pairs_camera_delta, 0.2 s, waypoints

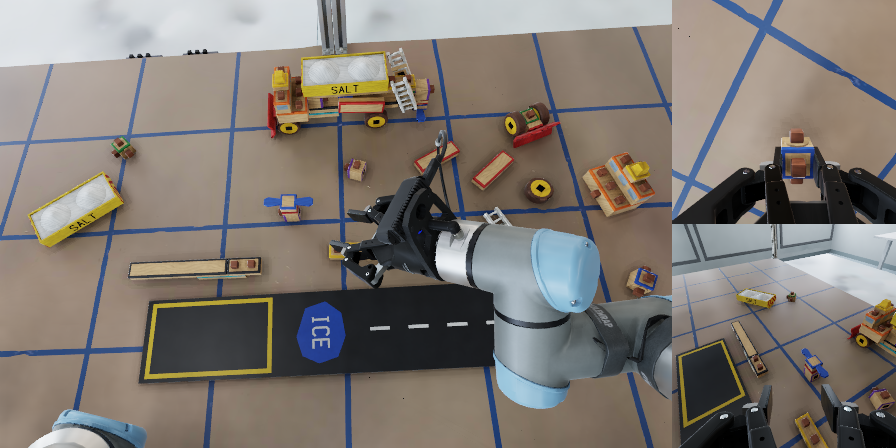R 16 10 639, -69 -12 71, 47 -82 32, 51. L -606 318 717, 6 39 92, 86 -49 16, 32. Camera 807, -6 -39 -92

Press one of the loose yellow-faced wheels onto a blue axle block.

R: position x=-1 y=+0 z=+1 rotation rx=+0.0 ry=-0.3 rz=+0.0 grip=-1 | L: position x=+29 y=-76 z=+22 rotation rx=+6.4 ry=+2.6 rz=+11.2 grip=-32
